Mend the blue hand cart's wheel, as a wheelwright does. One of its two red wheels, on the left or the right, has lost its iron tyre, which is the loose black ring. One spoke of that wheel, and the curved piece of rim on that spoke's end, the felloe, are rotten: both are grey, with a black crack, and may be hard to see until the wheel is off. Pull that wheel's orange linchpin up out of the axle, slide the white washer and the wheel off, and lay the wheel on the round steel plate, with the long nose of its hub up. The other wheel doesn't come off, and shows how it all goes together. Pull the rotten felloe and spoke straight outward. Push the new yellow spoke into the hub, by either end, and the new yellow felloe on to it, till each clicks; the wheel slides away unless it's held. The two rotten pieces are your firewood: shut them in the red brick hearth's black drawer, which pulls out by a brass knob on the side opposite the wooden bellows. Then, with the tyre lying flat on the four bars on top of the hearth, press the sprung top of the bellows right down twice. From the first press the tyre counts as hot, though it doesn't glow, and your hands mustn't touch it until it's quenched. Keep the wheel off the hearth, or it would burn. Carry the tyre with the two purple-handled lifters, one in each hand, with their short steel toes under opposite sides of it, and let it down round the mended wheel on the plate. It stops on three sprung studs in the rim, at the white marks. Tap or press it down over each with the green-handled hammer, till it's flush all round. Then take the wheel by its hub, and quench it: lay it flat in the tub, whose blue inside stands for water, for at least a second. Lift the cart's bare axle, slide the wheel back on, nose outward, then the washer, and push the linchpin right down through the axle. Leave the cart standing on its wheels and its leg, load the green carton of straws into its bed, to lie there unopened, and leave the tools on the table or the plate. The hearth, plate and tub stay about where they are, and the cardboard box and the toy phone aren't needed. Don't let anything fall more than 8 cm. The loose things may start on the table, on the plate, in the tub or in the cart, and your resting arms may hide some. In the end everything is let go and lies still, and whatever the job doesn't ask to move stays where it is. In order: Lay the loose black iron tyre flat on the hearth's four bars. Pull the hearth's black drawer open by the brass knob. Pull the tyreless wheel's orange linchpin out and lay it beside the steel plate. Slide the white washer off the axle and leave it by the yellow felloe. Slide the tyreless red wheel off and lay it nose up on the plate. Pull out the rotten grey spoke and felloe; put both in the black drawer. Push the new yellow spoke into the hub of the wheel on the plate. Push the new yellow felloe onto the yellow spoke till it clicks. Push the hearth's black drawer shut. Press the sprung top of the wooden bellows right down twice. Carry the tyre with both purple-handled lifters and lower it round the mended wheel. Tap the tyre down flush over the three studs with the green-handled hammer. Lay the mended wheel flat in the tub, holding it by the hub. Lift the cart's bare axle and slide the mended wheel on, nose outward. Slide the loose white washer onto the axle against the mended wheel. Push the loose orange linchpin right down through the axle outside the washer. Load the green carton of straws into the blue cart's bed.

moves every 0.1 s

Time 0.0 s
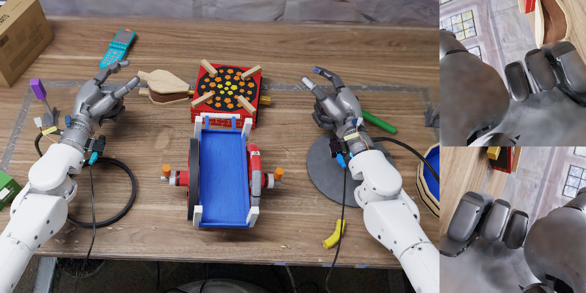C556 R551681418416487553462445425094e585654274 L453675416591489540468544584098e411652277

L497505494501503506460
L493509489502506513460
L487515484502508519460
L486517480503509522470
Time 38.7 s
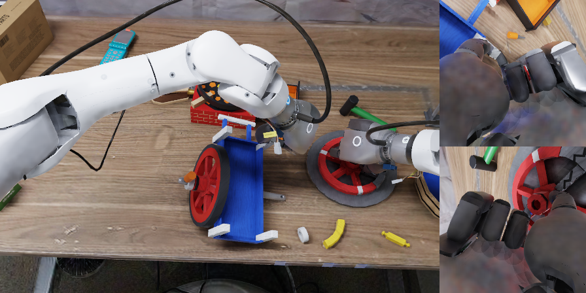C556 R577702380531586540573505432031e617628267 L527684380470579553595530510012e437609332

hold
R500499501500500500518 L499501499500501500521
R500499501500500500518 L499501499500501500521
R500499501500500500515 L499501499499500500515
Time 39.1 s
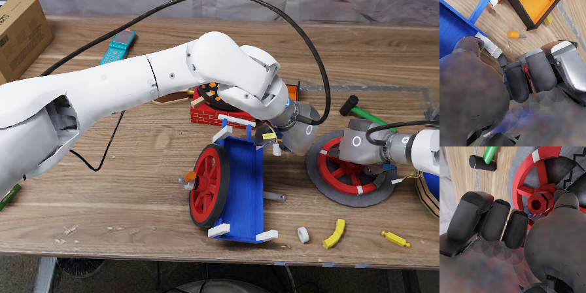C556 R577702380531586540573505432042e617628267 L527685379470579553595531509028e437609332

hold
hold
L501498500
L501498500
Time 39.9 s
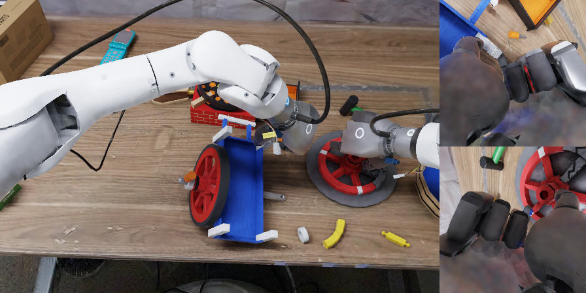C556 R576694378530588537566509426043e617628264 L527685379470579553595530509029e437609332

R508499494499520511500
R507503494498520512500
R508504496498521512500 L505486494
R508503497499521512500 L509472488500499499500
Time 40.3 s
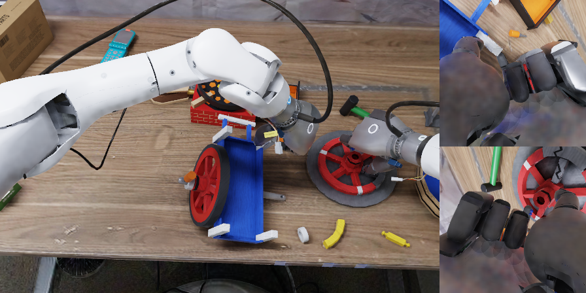C556 R579694377524593527540516410043e614634255 L528682378469580552595531509029e437609332

R507503496499521512500 L523481492497492491500
R507503495499521512500 L531498498493486485500
R507502496499521512500 L530512498489483483500
R507502496498521513500 L530514498489482483500
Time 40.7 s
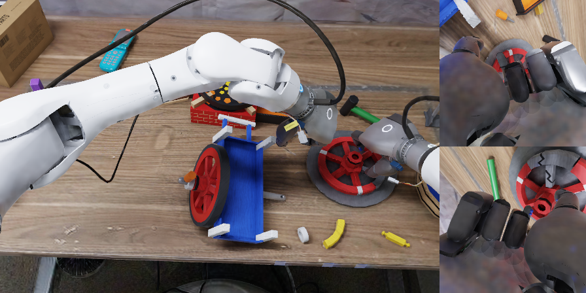C556 R582695376514597520508519402043e608642247 L539680377477590538596513526029e438615330

R507502497499521513500 L529514500490482484500
R507502497499520512500 L529515499490482484500
R507502496499520512500e482514487 L526515501490481484500
R507501497499521512500 L524515502490480485500
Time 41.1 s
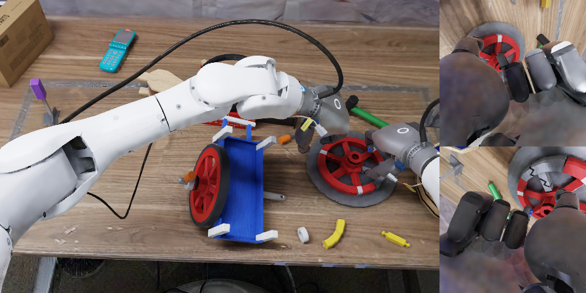C556 R585696375502599516476516404043e599648242 L551684378491597521586497550029e441625324

R506501497499520511500 L523515504491479486500
R504501498499518511500 L522515504491479487500
R503501498499515509500 L518517505492479488500
R503501498499512508500 L516518506492478488500
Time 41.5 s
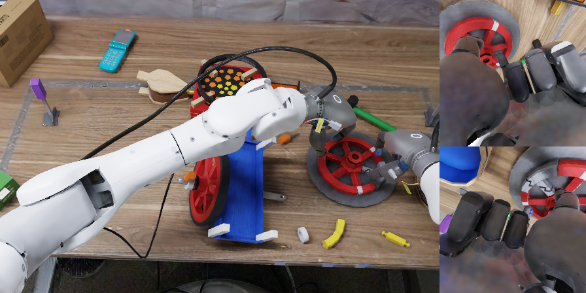C556 R587697373492599514452509413043e591653240 L559689381505600508566490575029e446635316

R501499500500509506500 L513519505492478490500
R502499500500507504500 L511519505493479491500
R501498501501503502500 L509515504494482493500
L507514503495485494500
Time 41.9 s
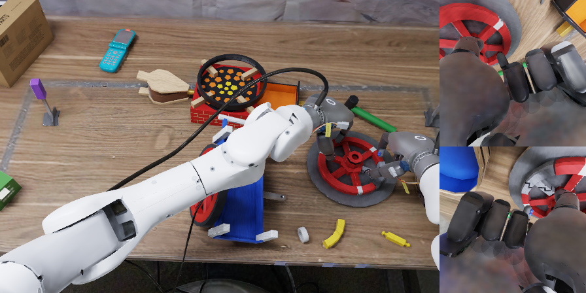C556 R587697373488598515445506417043e588655239 L564695383516599502542492591029e453642309

L505510503497489496500
L503509501497492497500
L501505501498496498500
L500503500
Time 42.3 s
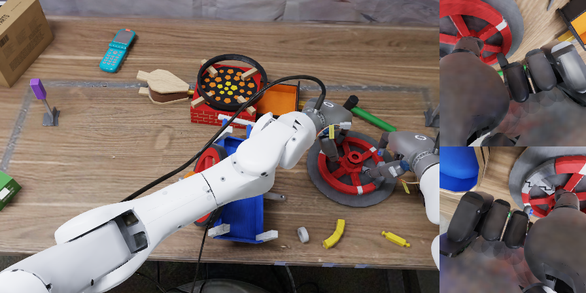C556 R588697373488598516445507417043e588655239 L565697384519598500533493594029e457644306

hold
hold
hold
hold
R499508501499501499483 L499509499
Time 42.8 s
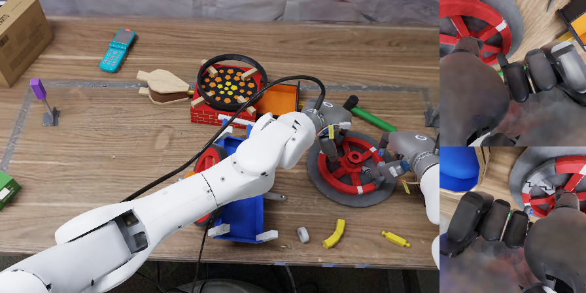C556 R588697373489598516445507417039e588655239 L565698384519598500533493594029e457644306

R498517501499501499483 L499517500
R495521502499501500495 L500521499
R496521502 L501521499
R496516502 L502516499
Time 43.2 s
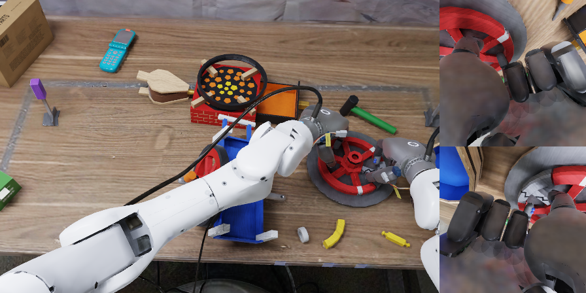C556 R587704374490598515444507418028e586656240 L565705385520598500532493594029e458644305

R498513502 L501513499
R498507502 L501507499
R499503501 L501503498
hold
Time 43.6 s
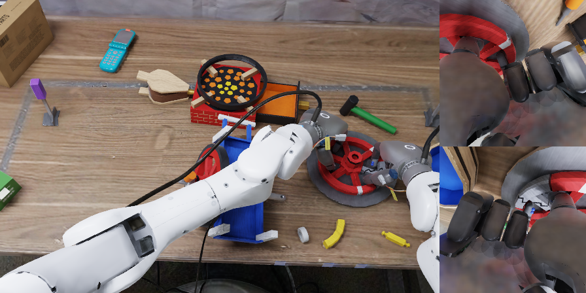C556 R587707374489598515444506418028e586657240 L566707385519598500532493594029e459644305

hold
hold
R499500501500500500472 L500501500501501501470
R499500501500500500472 L500501500501501501470
R500500500500500500493 L499500501500500500492
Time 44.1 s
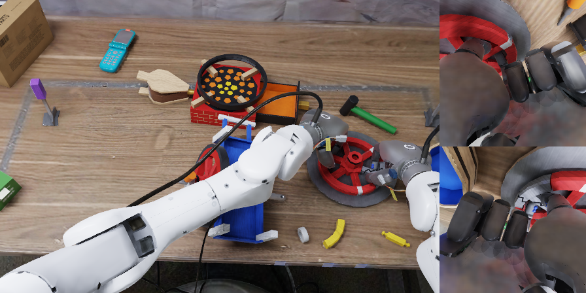C556 R587707375489598515444506418010e586657240 L566707384519598500533493594010e459644305

R500500500500500500493 L499500500500500500492
R500500500500500500493 L499500500500500500492
hold
L499501501
R504500498 L499502501
R509500496
R513501494
R515501493 L498502501
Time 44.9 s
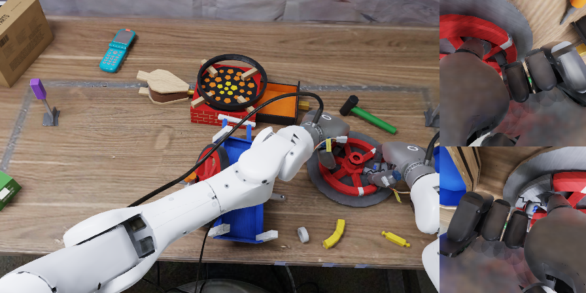C556 R588707373489598515444506417010e587656239 L567707384520598500533493594010e460644305

R519501492 L497502502
R519501491 L497501502
R514501494 L498501501
R507501497 L498501501
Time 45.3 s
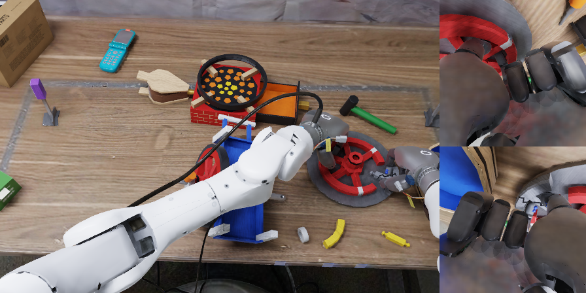C556 R594707371489598515444507418010e588655237 L566707384520598500533493594010e460644305

R502500499 L498501501
L498501501
L498501501
hold
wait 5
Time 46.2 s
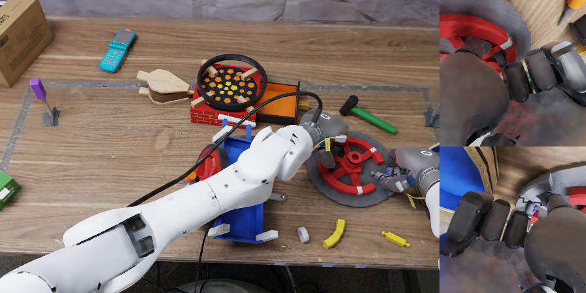C556 R594707371489598515444507418010e589654237 L566707384520598500533493594010e459644305

R500486500
R501471500
R502462519502496500493
R501463535502493500493
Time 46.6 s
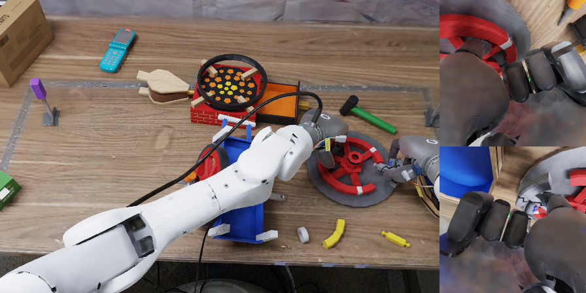C556 R593698374488598514447505415010e592653241 L566707384519598500533493594010e459644305

R501466549501491499493
R499470555501490499493
R488475556502488499493
R480479555502488499493
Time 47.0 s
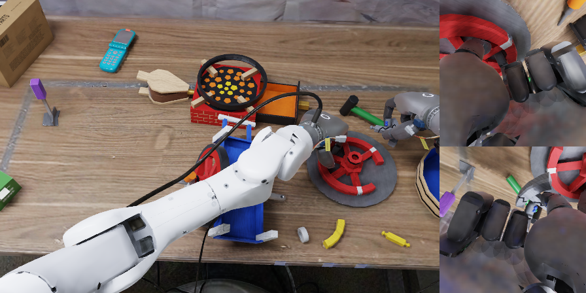C556 R591688393487598512460506408010e598649261 L566707384519598500533493594010e459644305

R470486550501487500493
R463489547501487500493e500483553
R459492544500487500493
R458494542500486499493
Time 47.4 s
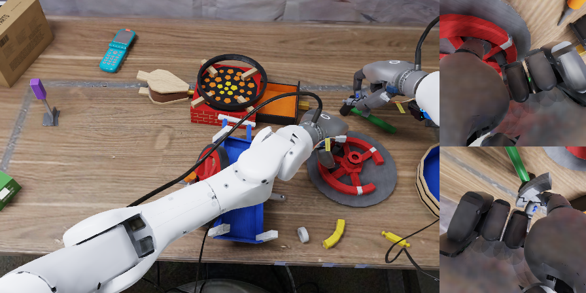C556 R578686410485598509478506403010e598643281 L566707384519598500533493594010e459644305

R455494541501486500493
R452495538501487500493
R448499528500487500493
R444502520500487500493
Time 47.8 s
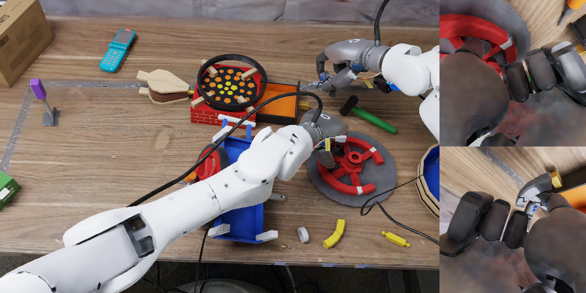C556 R559686423483598507496506400010e591637298 L566707384519598500533493594010e459644305

R443506510501487500493
R443509503500488500493
R457517500500491500493
R470523500500494500493
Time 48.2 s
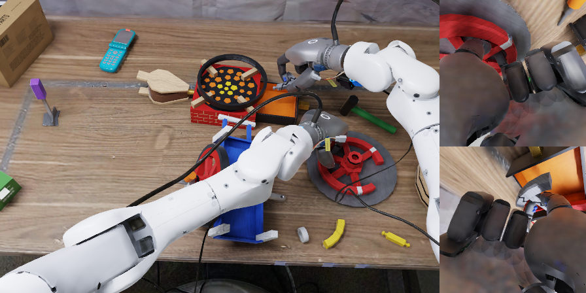C556 R541691425482598505511507401010e584635306 L566707384519598500533493594010e459644305

R487526499
R494524499
R497520500
R497517500
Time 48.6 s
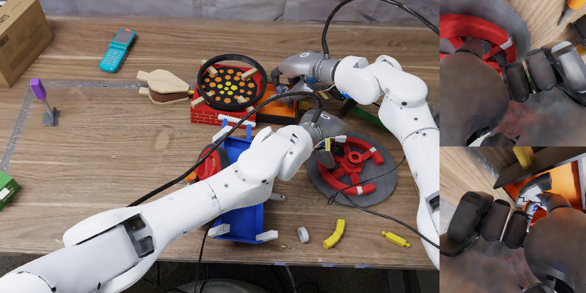C556 R539700425482598504512506401010e582635307 L566707384519598500533493594010e459644305

R497509501
R498503501
R497499501
R497499501
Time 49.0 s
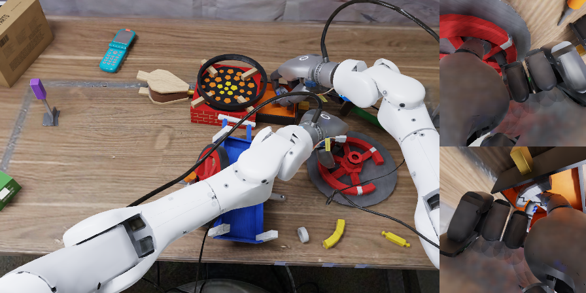C556 R539702425482598504512506401010e581634308 L566707384519598500533493594010e459644305

R497499501
R497499500
R497499500
R497499500
R498500500
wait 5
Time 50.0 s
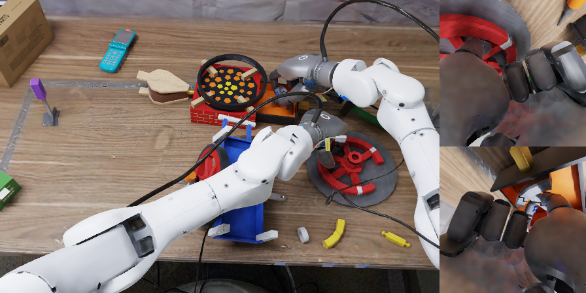C556 R538702425482598504512506401010e581634308 L566707384519598500533493594010e459644305

hold
hold
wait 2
R500500501500500500519
R500500501500500500519
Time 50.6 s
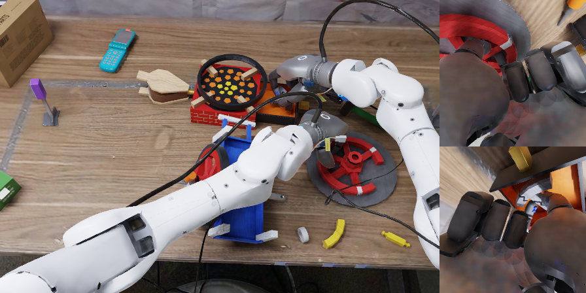C556 R538702425482598504512506401017e581634308 L566707384519598500533493594010e459644305

R500499500500500500512
hold
hold
hold
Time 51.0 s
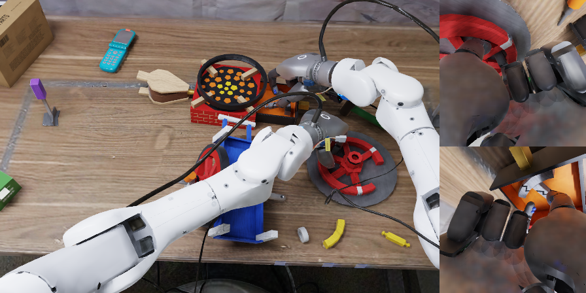C556 R538702425482598504512506401024e581635308 L566707384519598500533493594010e459644305

hold
R503486499
R505472498
R510458492502503501500
R515454483502506500500
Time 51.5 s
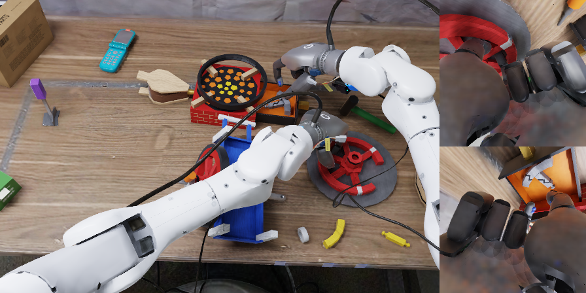C556 R540690422482598504509506401024e585637303 L566707384519598500533493594010e459644305

R518456474501507500500
R518456470501508500500
R521460467501509500500
R521462465501509501500
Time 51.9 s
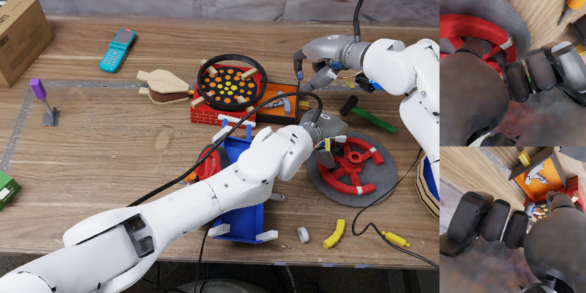C556 R547673410483598506497506400024e592643290 L566707384519598500533493594010e459644305

R525471461501510500500
R527476457501511500500e522507457
R529487453500511500500e523505451
R530495451500510499500
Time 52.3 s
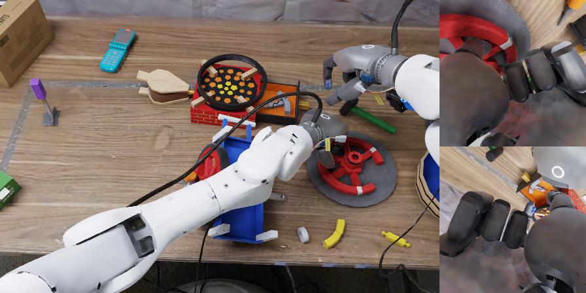C556 R558664393483598510482507402024e599646273 L566707384519598500533493594010e459644305

R530502450500510499500
R531504450500511500500
R531506449499511500500e511497440
R530506449499511500500e510493439
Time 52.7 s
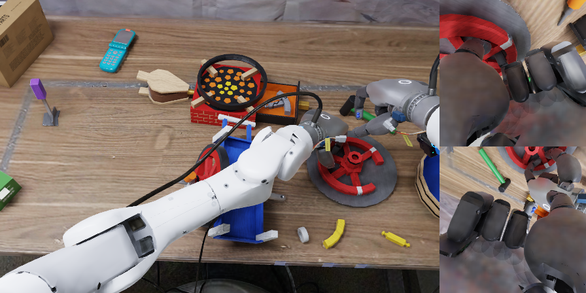C556 R569664374485598512467507406024e601648250 L566707384519598500533493594010e459644305

R530511450500511499500
R530517451500511499500
R527527453498511500500
R526533455498511501500
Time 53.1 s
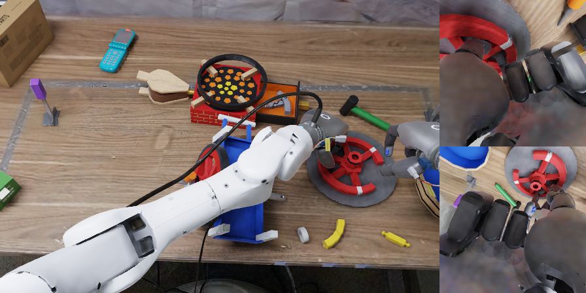C556 R580670356488598515453508412024e597646227 L566707384519598500533493594010e459644305

R522540460499510501500
R520545463498509500500
R516547467498507501500
R513547470498507501500
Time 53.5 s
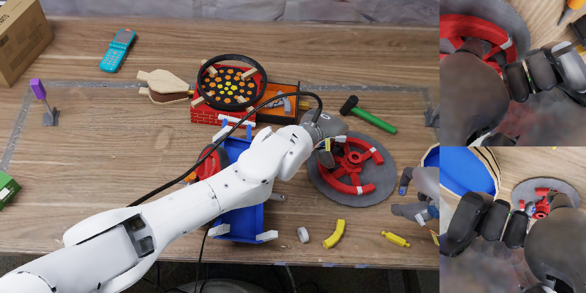C556 R588686344490598518443509418024e588642209 L566707384519598500533493594010e459644305

R511542475498506500500
R507535479498505501500e491492483
R505525484498503501500e495494489
R504519488499502500500
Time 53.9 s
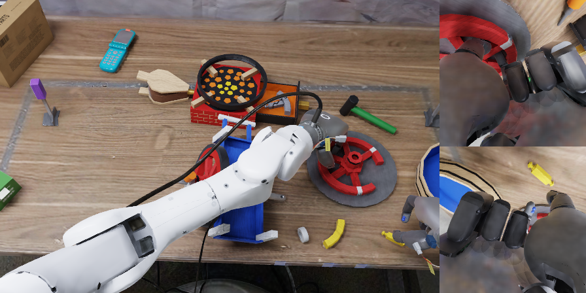C556 R591697337490598517438507422024e584640203 L566707384519598500533493594010e459644305

R502510494
R500506497
R499502499
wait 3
R499509501
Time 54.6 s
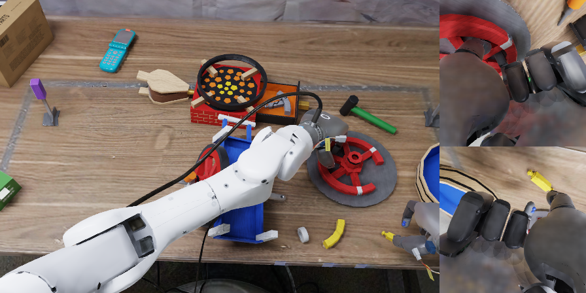C556 R591700335491598517438507422024e583640202 L566707384519598500533493594010e459644305

R499517501
R499520502
R498519503
R498515503
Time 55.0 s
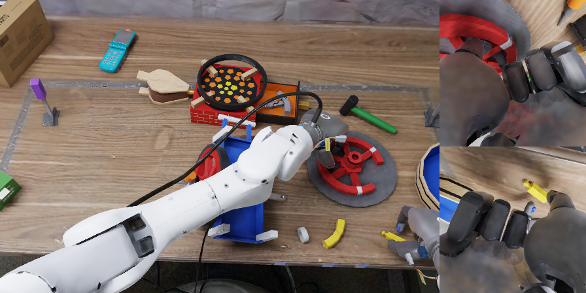C556 R591707336491598517438507422024e582641203 L566707384519598500533493594010e459644305

R498512503
R499506503
R500502502
hold
